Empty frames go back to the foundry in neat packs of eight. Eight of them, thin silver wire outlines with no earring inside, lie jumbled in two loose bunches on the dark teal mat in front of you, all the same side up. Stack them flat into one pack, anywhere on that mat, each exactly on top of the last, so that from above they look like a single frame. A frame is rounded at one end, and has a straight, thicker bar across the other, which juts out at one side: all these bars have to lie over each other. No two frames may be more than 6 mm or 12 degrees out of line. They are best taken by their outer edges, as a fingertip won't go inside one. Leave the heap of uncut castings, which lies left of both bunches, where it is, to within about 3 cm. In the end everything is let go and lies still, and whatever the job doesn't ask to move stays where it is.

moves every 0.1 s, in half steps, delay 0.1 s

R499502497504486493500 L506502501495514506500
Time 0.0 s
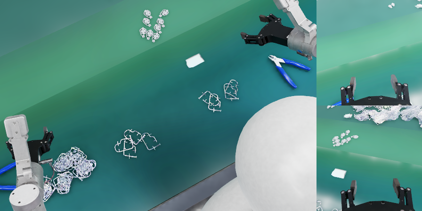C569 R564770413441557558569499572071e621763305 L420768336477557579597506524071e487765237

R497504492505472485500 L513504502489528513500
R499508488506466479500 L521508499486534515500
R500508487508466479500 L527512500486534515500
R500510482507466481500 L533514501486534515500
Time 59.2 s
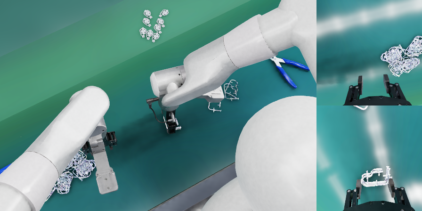C569 R506803355499600499526500404059e569688365 L463784330499600500405500469042e435684267

R500494500
R507488504501516498500
R513482509501532498500
R533484519500538500485
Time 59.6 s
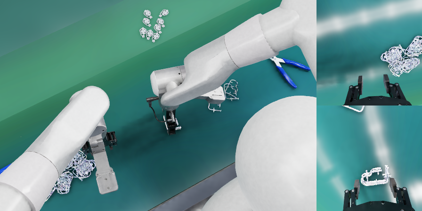C569 R508800356500600500512500401057e573687366 L463784330499600500405500469042e435684267

R552488526500538500485e540472513
R563490534501538498490e546464512
R564488546504536497500
R539494529500522500500
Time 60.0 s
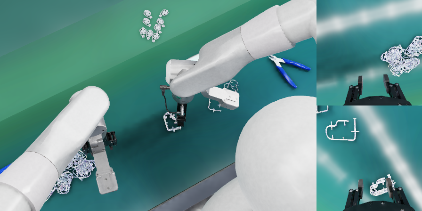C569 R518799361501600500488500401045e579684368 L463784330499600500405500469042e435684267

R538498526500524500500
R551498528503534499500
R562498538504538497500
R557498533501538498500e564508510
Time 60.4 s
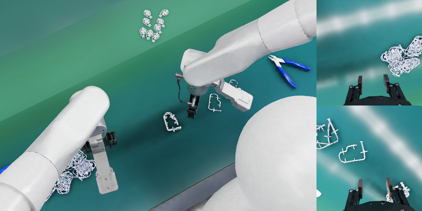C569 R529799367502600501464502407045e590683370 L463784330499600500405500469042e435684267

R554500531500538500500e566518511
R551504523500540500500
R547504523500538500500
R544502524501538498500e553516502
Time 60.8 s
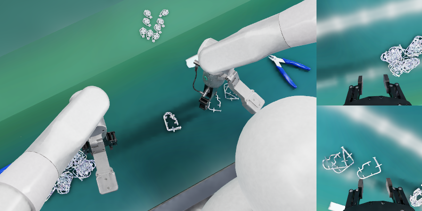C569 R538799371502600500443502418045e599685371 L463784330499600500405500469042e435684267

R539502524503538499500e553520502
R535506515500538500500
R533504514500538500500
R532504516503538499500
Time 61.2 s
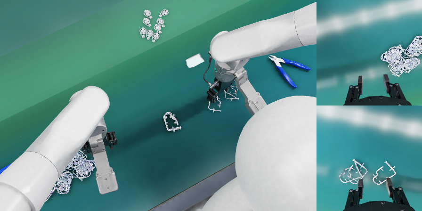C569 R545800376503600501422503437045e607687371 L463784330499600500405500469042e435684267

R521502511501522498500e528516498
R516502508500522500500e526520497
R515504505500528500500
R515504505500524500500
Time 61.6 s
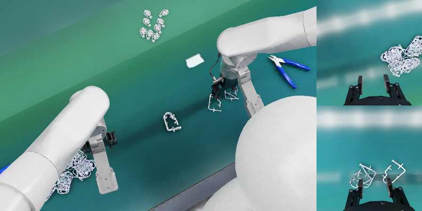C569 R549801378505600501411505454045e611689371 L463784330499600500405500469042e435684267

R511502505502520501500
R511502505502524501500
R511502505500524500500
R509502504501530498500
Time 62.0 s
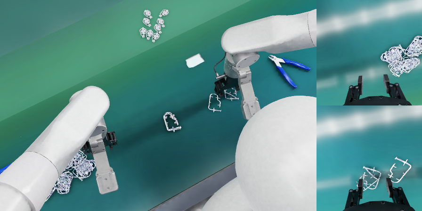C569 R551801379505600501404505472045e614690370 L463784330499600500405500469042e435684267

R510504507503536499500
R506504505503530499500
R504504502500522500500
R500500500500512500500
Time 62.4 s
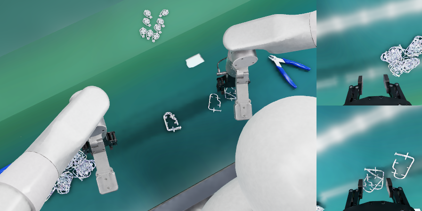C569 R552802379506600501401506489045e615691370 L463784330499600500405500469042e435684267

hold
hold
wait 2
R499504506499498506500
R498508508499498511500
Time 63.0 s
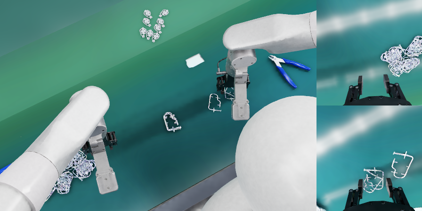C569 R552802380503600501401503491045e616691370 L463784330499600500405500469042e435684267

R502512505499500506500
R504516502
R502516501
R501514498
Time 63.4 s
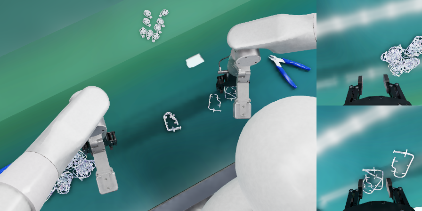C569 R552804381501600501400501491045e617692370 L463784330499600500405500469042e435684267

R501510498
R501506498
R500504500500500500484
R500504500500500500484
